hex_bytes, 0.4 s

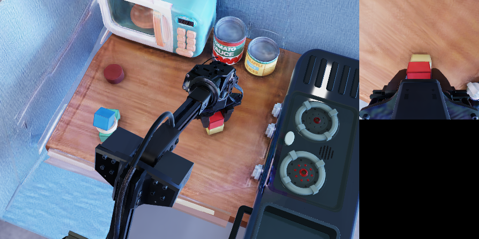R 66 794 391, -1 100 -1, 94 1 33, 31. Camera 846, 0 90 44, 100 0 0

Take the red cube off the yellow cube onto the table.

7B078C6657E180F7F2B36
